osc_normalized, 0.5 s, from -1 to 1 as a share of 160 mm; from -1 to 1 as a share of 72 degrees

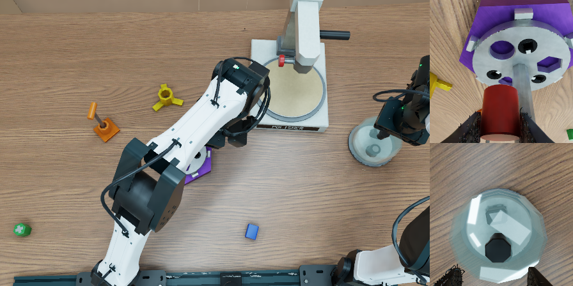R 325 -369 128, 19 -12 -97, -50 -87 0, 43. L 329 76 116, 5 44 -90, -99 11 0, 25. Camera 26 45 903, 33 -1 -94, -3 -100 1

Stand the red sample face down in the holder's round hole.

[0.000, 0.000, 0.000, 0.000, 0.000, 0.000, 0.01, -0.008, 0.012, -0.063, 0.008, -0.003, 0.001, 1.00]
